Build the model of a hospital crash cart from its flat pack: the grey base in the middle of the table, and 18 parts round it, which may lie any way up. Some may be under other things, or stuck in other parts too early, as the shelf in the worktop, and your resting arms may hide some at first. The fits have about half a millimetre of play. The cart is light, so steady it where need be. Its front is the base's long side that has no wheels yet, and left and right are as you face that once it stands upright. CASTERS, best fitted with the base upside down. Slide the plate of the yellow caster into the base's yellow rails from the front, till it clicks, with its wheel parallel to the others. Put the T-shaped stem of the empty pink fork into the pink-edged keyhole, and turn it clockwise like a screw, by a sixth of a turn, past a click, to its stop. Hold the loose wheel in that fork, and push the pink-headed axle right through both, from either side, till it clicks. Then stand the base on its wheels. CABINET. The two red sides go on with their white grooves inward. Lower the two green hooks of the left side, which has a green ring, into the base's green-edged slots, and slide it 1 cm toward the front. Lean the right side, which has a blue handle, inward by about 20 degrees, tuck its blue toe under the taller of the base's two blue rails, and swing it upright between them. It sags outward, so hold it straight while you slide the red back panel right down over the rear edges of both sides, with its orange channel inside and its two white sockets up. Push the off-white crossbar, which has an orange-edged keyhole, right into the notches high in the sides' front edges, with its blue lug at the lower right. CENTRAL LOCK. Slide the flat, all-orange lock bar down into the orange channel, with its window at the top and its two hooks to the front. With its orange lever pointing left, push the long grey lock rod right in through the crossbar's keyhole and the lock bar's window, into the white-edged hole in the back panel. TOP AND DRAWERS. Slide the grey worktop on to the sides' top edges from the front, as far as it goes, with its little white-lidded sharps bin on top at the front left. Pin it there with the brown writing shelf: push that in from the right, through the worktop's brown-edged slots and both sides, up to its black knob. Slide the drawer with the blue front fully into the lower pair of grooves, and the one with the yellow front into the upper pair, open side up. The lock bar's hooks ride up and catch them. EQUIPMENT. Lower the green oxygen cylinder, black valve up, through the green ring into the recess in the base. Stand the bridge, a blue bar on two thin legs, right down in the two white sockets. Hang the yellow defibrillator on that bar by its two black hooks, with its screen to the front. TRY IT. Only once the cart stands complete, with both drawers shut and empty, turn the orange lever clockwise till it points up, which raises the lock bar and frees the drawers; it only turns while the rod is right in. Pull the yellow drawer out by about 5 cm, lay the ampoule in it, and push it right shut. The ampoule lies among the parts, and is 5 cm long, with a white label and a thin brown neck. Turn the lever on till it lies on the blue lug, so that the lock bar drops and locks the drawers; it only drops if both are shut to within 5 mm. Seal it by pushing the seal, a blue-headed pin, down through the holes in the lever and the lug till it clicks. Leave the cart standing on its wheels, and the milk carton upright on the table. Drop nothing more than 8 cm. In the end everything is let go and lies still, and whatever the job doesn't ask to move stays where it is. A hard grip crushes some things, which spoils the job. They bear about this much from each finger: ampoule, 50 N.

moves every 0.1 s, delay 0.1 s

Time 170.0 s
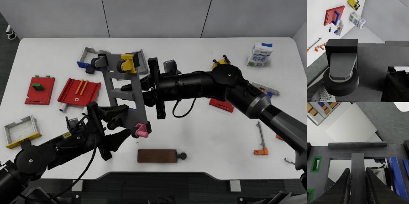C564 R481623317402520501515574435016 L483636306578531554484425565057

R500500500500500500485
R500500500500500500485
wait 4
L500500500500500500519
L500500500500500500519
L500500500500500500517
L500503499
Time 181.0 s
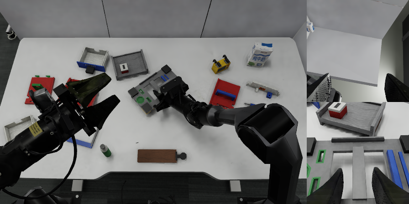C564 R504695359447551568579499562033 L478601310574502567490402514059

R515489510497504494508 L486514528505490512494
R515488517496504492508 L483515531506488514494
R512488516497503494500 L486512525505490512500
R514483519495503493516 L483513526504490513500
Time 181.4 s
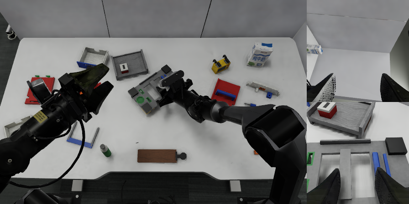C564 R508692362453557568581496559041 L474606320565507576501400509051

R516479522492503491516 L480515529505489515500
R513482517493503492508 L483512524504491512500
R515480513491501491514 L481511526505490513500
R517480509487500491513 L477513528505489515500
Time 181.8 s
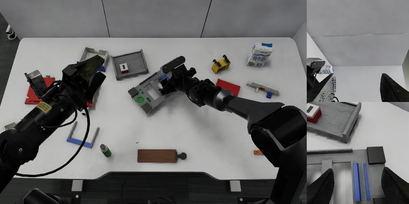C564 R511687368460566564582494557059 L469610328555513582514401506051

R514484506489499492507 L481511523504491513500
R514493498486498493507 L478512524504491515500
R514503492484497493507 L475513526504491516500
R512505491486497494500 L478510522503492513500
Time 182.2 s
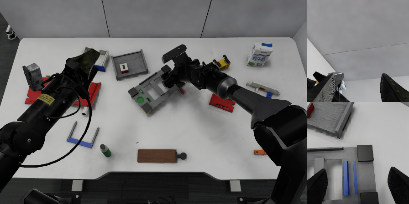C564 R515683370465577554581495559073 L463615336545517588528404504051

R506520496488498495500 L476510523504492514500
R500534501489498496500 L473512525504491516500
R499531503492499497500 L477508520504493514500
R501520501495499498500 L474510521503493516500
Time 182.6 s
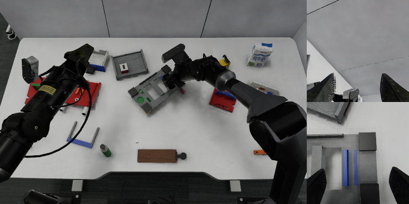C564 R516689369468585542579499562075 L456620344534522591543410506051

R502507501 L471512522503493517500
R502500502 L475509519503494515500
R502499501 L473511519503495516500
R503500500 L470513520502495517500
